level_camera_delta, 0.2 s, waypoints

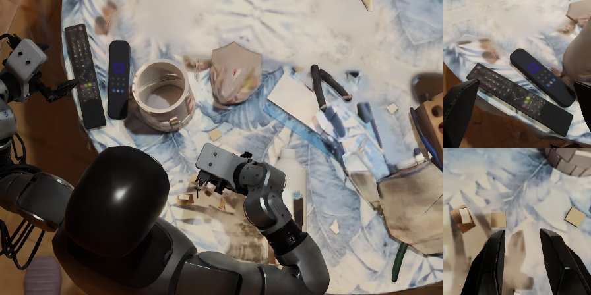R -18 1232 187, -55 79 26, 42 0 91, 29. L -297 1128 361, 60 60 53, 67 -1 -74, 82. Camera 1291, 0 98 18, 100 0 0

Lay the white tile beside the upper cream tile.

R500496500498500502501 L500500500
